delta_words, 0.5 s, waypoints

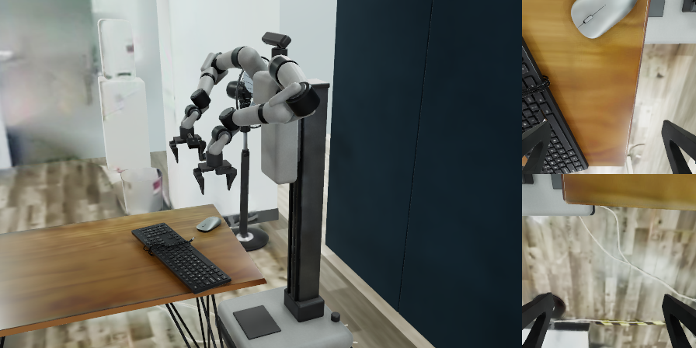R -291 637 1921, 1 100 0, -92 1 -38, 89. L -154 637 1596, 1 100 1, 92 -1 38, 89. Base. Camera 822, 0 34 94, 100 0 0

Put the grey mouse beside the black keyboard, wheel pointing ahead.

B524494500
